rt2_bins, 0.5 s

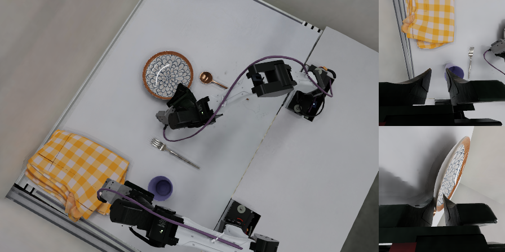R 424 -55 25, 78 -29 -55, 52 -18 83, 20. L 334 365 211, 65 1 -76, 1 -100 0, 42. Camera 201 229 1224, 10 -14 -98, -86 -51 -1

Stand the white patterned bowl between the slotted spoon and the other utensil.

0 128 128 128 128 128 128 255 128 128 128 128 128 128 143
